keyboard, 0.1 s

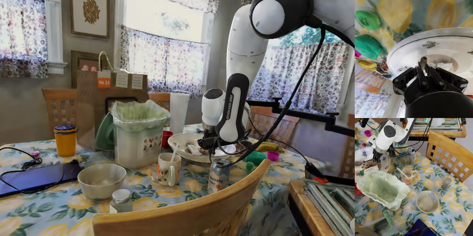R 193 363 938, 16 85 50, -97 23 -10, 17. Camera 408, 2 22 97, 100 -8 0

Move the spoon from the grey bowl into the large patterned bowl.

> x17
